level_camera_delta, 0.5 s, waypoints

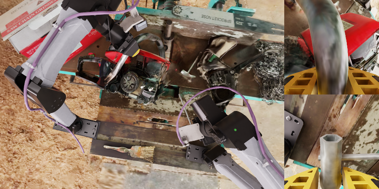R 218 657 3, 0 100 1, -33 -1 94, 24. L -28 559 278, 58 80 -16, 45 -47 -76, 23. Camera 808, 0 98 20, 100 0 0

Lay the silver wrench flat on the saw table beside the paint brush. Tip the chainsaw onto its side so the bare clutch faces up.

R475522477500468500476 L527521549475493486477
